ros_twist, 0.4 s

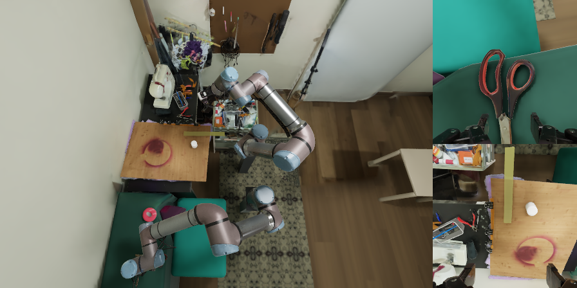R 378 -276 425, 49 0 -87, -1 100 -1, 88. L 694 593 30, 0 0 -100, 16 99 0, 56. Camera 284 394 1450, 1 -38 -93, -100 -2 0

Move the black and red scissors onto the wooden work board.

right_twist: {linear: {x: 0.000, y: 0.000, z: 0.000}, angular: {x: 0.00, y: 0.00, z: 0.00}}
right_gripper: {position: 0.088}
left_twist: {linear: {x: -0.004, y: -0.004, z: -0.008}, angular: {x: 0.00, y: 0.00, z: -0.01}}
left_gripper: {position: 0.050}
